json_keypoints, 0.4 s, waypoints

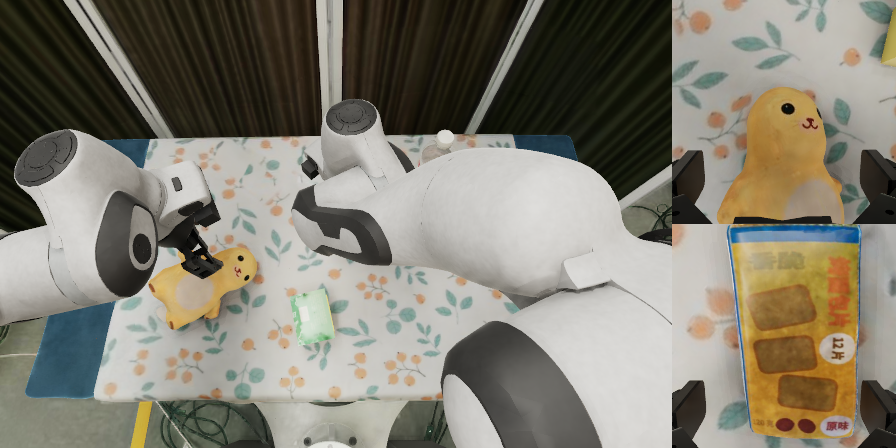R 546 -47 73, 1 -1 -100, 67 -74 1, 85. L 440 196 196, 8 -19 -98, -90 -43 0, 85. Camera 191 -33 868, 39 2 -92, 0 -100 -2
{"right": {"points": [545.0, -46.2, 193.3, 510.7, -7.8, 72.9, 580.7, -86.0, 73.8]}, "left": {"points": [429.7, 219.0, 313.3, 392.4, 174.1, 196.1, 487.3, 218.8, 195.7]}}

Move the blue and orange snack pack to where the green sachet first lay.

{"right": {"points": [560.5, -49.8, 174.4, 524.3, -12.4, 54.2, 597.4, -87.9, 54.6]}, "left": {"points": [429.5, 218.9, 313.2, 392.2, 174.0, 196.0, 487.1, 218.8, 195.6]}}
